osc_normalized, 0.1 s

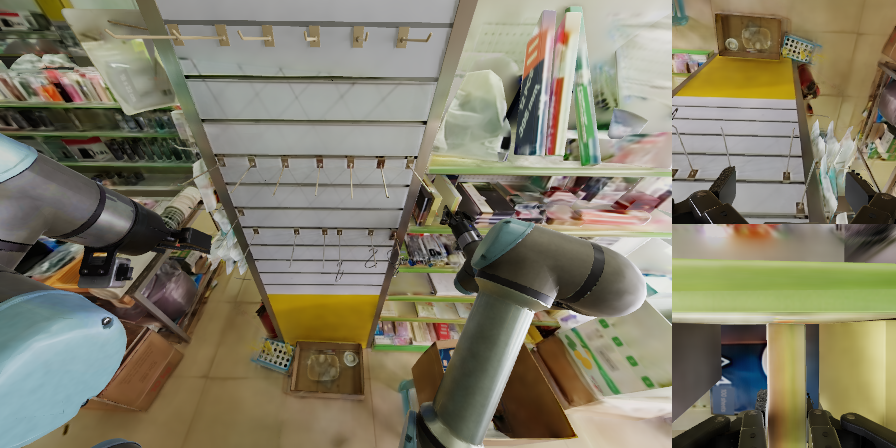R 785 -441 70, 100 1 0, -1 100 0, 27. L 378 337 269, 48 1 -88, -2 100 0, 88. Camera 75 27 615, 74 0 -67, 0 -100 1

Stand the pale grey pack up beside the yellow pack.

[0.000, 0.000, 0.000, 0.000, 0.000, 0.000, 0.90, 0.000, 0.000, 0.000, 0.000, 0.000, 0.000, -1.00]
